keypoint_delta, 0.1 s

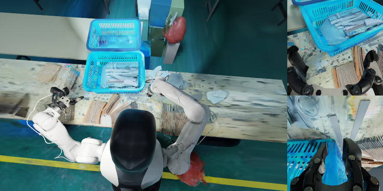R 47 989 397, -26 96 14, -18 9 -98, 32. L -469 789 322, 45 27 85, 89 -4 -45, 120. Camera 1072, 1 94 35, 100 -1 0

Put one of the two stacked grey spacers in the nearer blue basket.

R503536514483501482498498489
